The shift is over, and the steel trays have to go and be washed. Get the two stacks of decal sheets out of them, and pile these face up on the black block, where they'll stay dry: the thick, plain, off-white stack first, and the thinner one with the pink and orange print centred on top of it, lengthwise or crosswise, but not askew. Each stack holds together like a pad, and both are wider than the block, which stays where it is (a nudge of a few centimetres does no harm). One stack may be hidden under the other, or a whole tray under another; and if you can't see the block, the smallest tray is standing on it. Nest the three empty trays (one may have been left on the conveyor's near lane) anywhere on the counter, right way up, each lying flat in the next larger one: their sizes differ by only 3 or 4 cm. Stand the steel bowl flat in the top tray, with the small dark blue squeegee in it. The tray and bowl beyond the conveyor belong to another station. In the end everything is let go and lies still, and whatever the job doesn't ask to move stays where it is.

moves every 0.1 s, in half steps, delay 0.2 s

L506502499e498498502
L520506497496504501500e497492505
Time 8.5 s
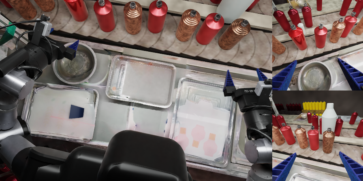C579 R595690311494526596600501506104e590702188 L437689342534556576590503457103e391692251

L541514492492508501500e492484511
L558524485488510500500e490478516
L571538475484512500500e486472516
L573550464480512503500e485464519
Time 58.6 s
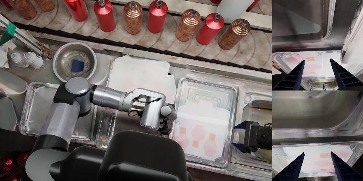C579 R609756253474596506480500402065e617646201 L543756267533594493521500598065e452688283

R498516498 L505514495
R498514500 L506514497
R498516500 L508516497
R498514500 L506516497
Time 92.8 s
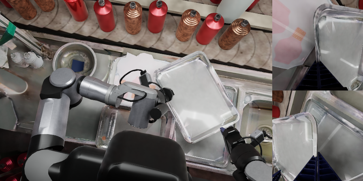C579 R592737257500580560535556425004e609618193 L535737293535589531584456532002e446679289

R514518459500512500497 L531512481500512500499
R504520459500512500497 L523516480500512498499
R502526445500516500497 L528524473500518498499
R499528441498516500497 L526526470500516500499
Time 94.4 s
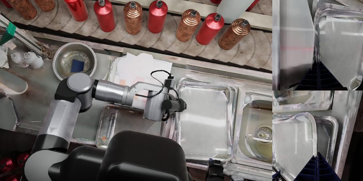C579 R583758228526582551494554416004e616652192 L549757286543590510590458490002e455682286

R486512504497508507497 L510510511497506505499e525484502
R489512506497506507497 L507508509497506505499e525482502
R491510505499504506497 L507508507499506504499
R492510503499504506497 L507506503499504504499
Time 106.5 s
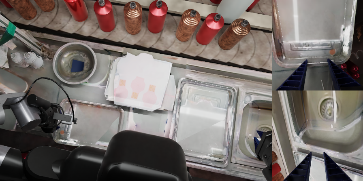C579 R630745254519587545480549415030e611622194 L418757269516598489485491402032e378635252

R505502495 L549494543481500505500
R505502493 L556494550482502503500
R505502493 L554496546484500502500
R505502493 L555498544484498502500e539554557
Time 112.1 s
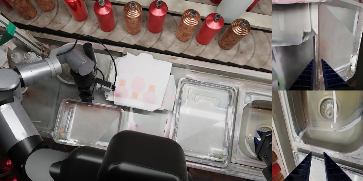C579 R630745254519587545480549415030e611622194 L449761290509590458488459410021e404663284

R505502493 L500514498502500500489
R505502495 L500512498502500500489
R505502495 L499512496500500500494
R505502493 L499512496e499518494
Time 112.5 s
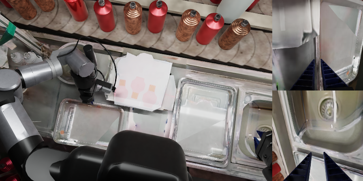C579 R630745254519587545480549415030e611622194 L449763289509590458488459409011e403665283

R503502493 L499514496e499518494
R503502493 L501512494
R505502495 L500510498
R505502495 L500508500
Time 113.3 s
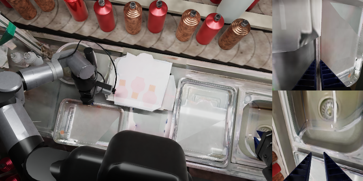C579 R630745254519587545480549415030e611622194 L449766288509590458489459410011e403667283

R505502493 L502506500
R503502495 L500506500
R503502495 L500504500
R504502497
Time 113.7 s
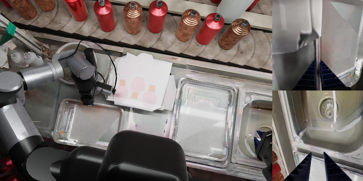C579 R630745254519587545480548415030e611622194 L449767288509590458489459410011e403667282

R503500495
R503500495
R504502497
R504502497
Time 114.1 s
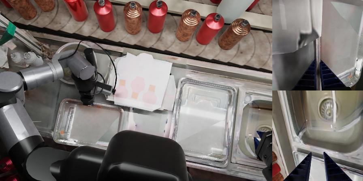C579 R630745254519587545480548415030e611622194 L449767288509590458489459410011e403667282

R504500497
R503500495
R503502495
R503502495
R504500497
R504500497
R504502497
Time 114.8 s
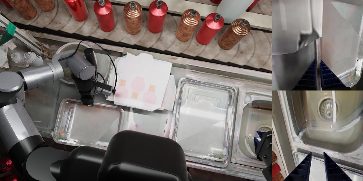C579 R630745254519587545480548415030e611622194 L449767288509590458488459409010e404667282

R503502495
R503502495
R503502495
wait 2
L500500500500500500490
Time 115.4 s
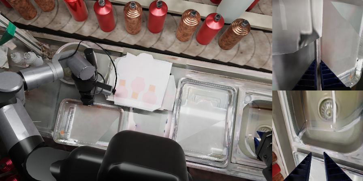C579 R631745254520587545480548415030e611622194 L449767288509590458488459409010e404668282

L500500500500500500490
hold
hold
hold
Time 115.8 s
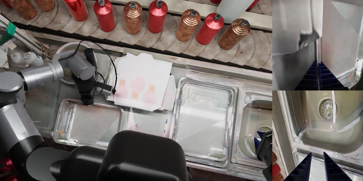C579 R631745254520587545480548415030e611622194 L449767288509590458488459409005e403667282

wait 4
L499480494
L498458486498502500496
L502448486496504501496
L506446489496504499500
L509446493494502499500
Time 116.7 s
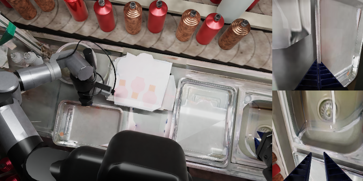C579 R631745254520587545480548415030e611622194 L449760285508590456487457410002e402664282

L511446492492502501500
L517448495494500501500
L520448499494498501499
L514466500
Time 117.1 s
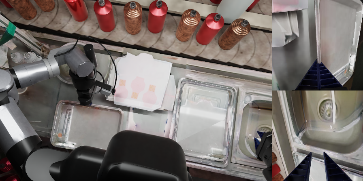C579 R631745254520587545480548415030e611622194 L450751284507588453487454412002e401660283

L506488501
L502496498
L502496498
L502496498
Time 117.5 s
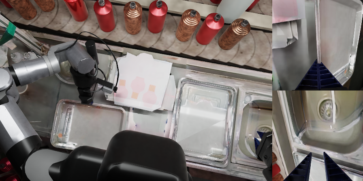C579 R631745254520587545480548415030e611622194 L452747284507587452488453413002e403658284

L502496498
L502496498
L502496498
L531470505496488501499
L563444513494478499499
L576452523498474498499
L568472522500472500499
L551484514502478498499
L553488514502478498499
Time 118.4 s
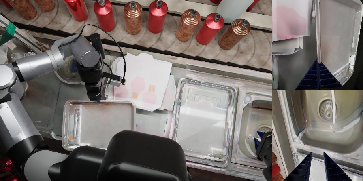C579 R631745254520587545480548415030e611622194 L465739287516586451505450414002e407657287

L565490512500472500499
L554490510502478498499
L552494506502480498499
L565498504500472500499
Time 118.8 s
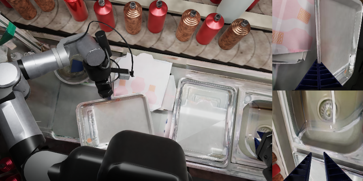C579 R631745254520587545480548415030e611622194 L476737289524586455519451415002e410658288

L555496504500480498499
L551498502500482498499e513516504
L565500500500474498499e517520504
L560498497499478496499
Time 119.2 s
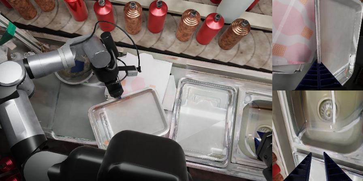C579 R631745254520587545480548415030e611622194 L487737290531586460534451420002e413659290

L556500497500480498499
L568502498500476498499
L564498494499480496499
L560498495500480498499
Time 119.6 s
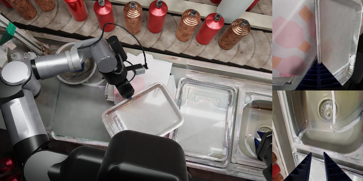C579 R631745254520587545480548415030e611622194 L500737290539586466548450428002e417661291

L568500498502476498499
L564496494501482496499
L562498495500482498499
L570500495500476498499
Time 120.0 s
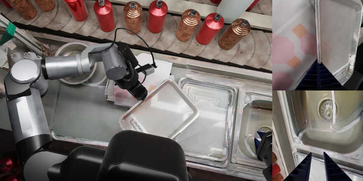C579 R631745254520587545480548415030e611622194 L512738289544585472558449437002e423663292

L558498497501484496499e527514504
L554502494502484498499e531516501
L565506490502476500499
L571508485502478498499
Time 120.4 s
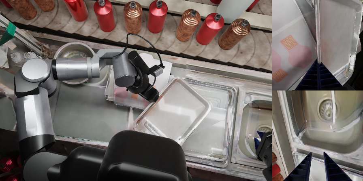C579 R631745254520587545480548415030e611622194 L525739288547586480569450448002e431665293

L566512484502480500499
L558518485502478502499
L556520485504480499499
L554526482504480499499
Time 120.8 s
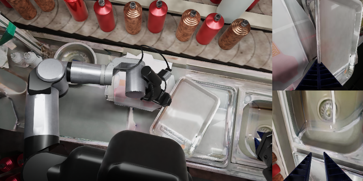C579 R631745254520587545480548415030e611622194 L536743285548587488577452459002e439667293

L553530478502480502499
L551538474502480502499
L547540477505480503499e554538480
L532530483502488502499
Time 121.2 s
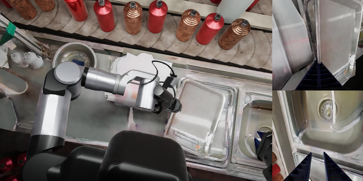C579 R631745254520587545480548415030e611622194 L546750280547588498584454471002e450671292

L526526486500490502499
L525526492500488502499
L522526486500492502499
L515514494
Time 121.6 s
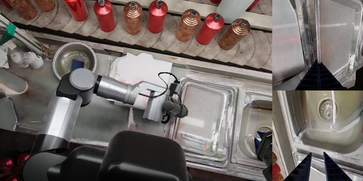C579 R631745254520587545480548415030e611622194 L551757277544590503588457479002e457676288

L512512498502496500499
L510514498
L508516497500498502499
L502518498
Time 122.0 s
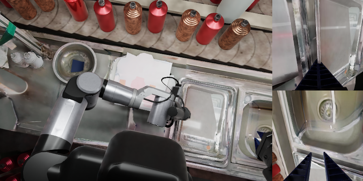C579 R631745254520587545480548415030e611622194 L554760276544590505589458481002e462678286

L500516498501498504499
L500516498
L502516500502498502498
L500516500502498502498
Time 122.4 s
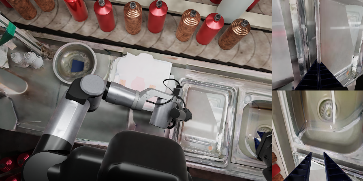C579 R631745254520587545480548415030e611622194 L555762275542590505590459482004e463679285

L498510500e508494499
L498506502e506492501
L498504502
L498502502
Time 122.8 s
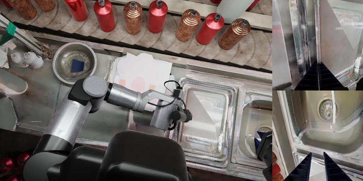C579 R631745254520587545480548415030e611622194 L555764275542591506590460483004e465679284

L498502502
L498502502
L498502502
L498502502
L498502502
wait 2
L498502502500500502514
L498502502500500502513
L504498499500500498509
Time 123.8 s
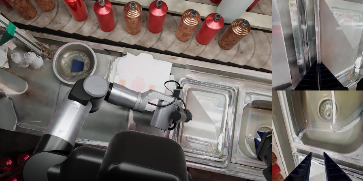C579 R631745254520587545480548415030e611622194 L555765275541591507590461483007e465679284

L502500498
L488472500
L474444504
L465422507498496498525
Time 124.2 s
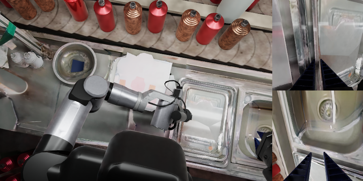C579 R631745254520587545480548415030e611622194 L554763275541591507590461483016e463677286

L460416504498492498524
L453420507500490498513
L447424508497490496500
L443444511497488496500
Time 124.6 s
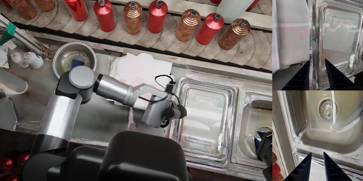C579 R631745254520587545480548415030e611622194 L544748278540591509592461489039e454670291

L443462513498488498500
L441476509498488498500
L439484511498486498500
L439490509498488498500
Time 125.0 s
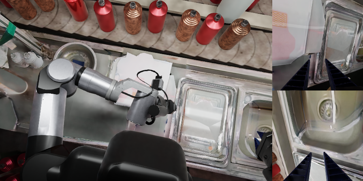C579 R631745254520587545480548415030e611622194 L531739282539591512592461499040e441665294

L441492511498488498500
L441494511498486498500
L441496513497486496500
L439498513497488496500e431502482
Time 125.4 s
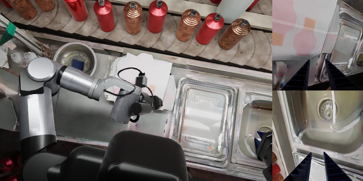C579 R631745254520587545480548415030e611622194 L517738285538592515592461509040e427663293

L439496511498488498500
L441496511498486498500
L441496513498486498500
L441498513498486498500
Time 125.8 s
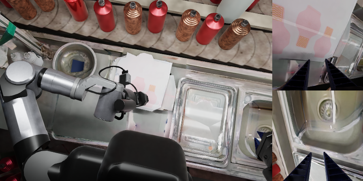C579 R631745254520587545480548415030e611622194 L502738289536592518590461520040e412661288

L441498513497486496500
L439496511497486496500
L439496513498486498500
L441498513498488498500
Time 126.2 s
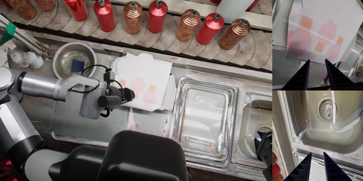C579 R631745254520587545480548415030e611622194 L490738292535592520587461529040e401657283

L441498513498488498500
L439498513498486498500
L441496513498486498500
L439498513498486498500
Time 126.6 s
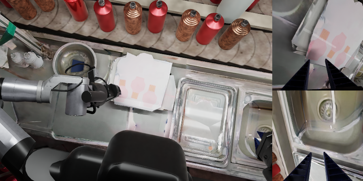C579 R631745254520587545480548415030e611622194 L476738296533592522584461539040e391651275

L441498513498486498500
L439498513498486498500
L438498516498486498500
L438500518498486498500
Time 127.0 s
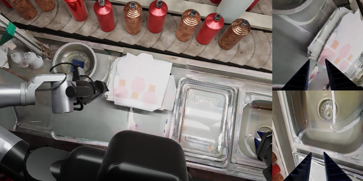C579 R631745254520587545480548415030e611622194 L463738299531592524579461547040e384644266

L438500518498486498500
L438500516498484500500
L438500518498484500500
L438500518500486498500
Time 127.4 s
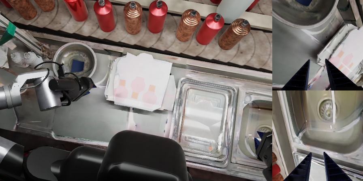C579 R631745254520587545480548415030e611622194 L448738303528593526573462557040e380637258

L436500518500484498500
L436500516498484500500
L438502520498486500500
L438504520500486498500
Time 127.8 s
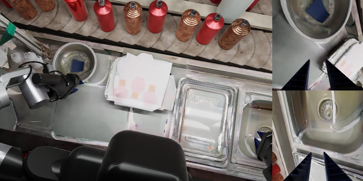C579 R631745254520587545480548415030e611622194 L436738306525593527567463565040e378633253

L436506518500486498500
L442510517498486500500
L454510515500488500500
L465508511500492500500
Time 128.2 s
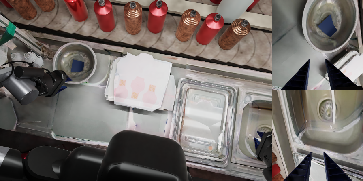C579 R631745254520587545480548415030e611622194 L423740309523593528560464571040e378630250

L479504507
L485506506500496500500
L484508504500496498500
L485508506500496498500
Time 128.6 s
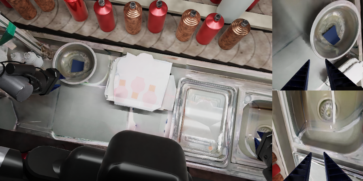C579 R631745254520587545480548415030e611622194 L418741311521593529557464574040e378630249

L487506508
L493506505502498500500
L492504503502496500500
L494504503
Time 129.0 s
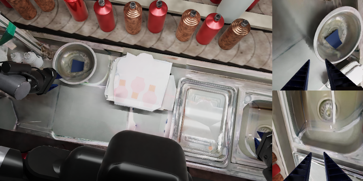C579 R631745254520587545480548415030e611622194 L414743312521593529555464576040e378631249

L493504505
L495504505500498498500
hold
hold
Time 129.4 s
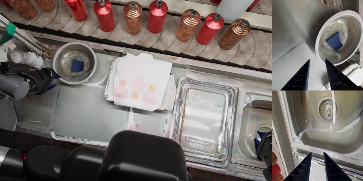C579 R631745254520587545480548415030e611622194 L412744312520593529554464576040e378631250

hold
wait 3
L504522512
L505542517
L502544516
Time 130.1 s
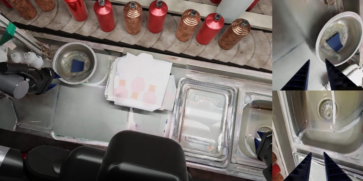C579 R631745254520587545480548415030e611622194 L413746313521593529553464576040e378633251

L497524509
L499518506
L501522508
L503524506
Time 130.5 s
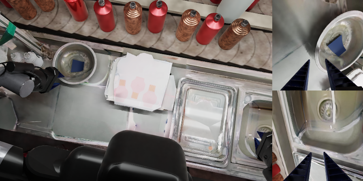C579 R631745254520587545480548415030e611622194 L414753316521593529553464576040e378639255

L501518504
L499514504
L501512504
L501512504
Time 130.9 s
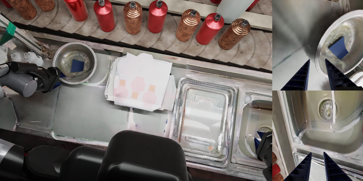C579 R631745254520587545480548415030e611622194 L415756317521593529553464577040e379641257

L500512502
L498512502
L498508502
L498504500
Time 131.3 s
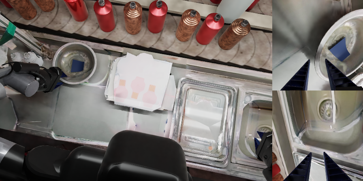C579 R631745254520587545480548415030e611622194 L415758317521593529553464576040e379643258

hold
hold
hold
L498500500500500502460
L498500500500500500460
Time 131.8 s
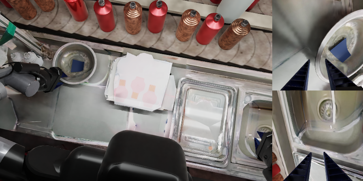C579 R631745254520587545480548415030e611622194 L415759317521593529553464577040e379643258

L502500500500500500475
L500500500500500500495
hold
hold
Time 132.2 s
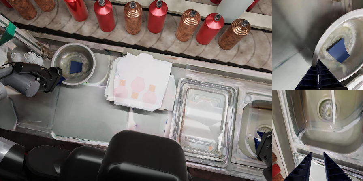C579 R631745254520587545480548415030e611622194 L415759318521593530554464576004e379643258

hold
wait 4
L498464500
L498430500
L505410509
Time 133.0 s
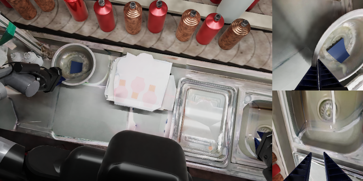C579 R631745254520587545480548415030e611622194 L414757316521594528553465577004e379641257

L511412508
L515424504
L521434503502504500498
L532450495502508500497
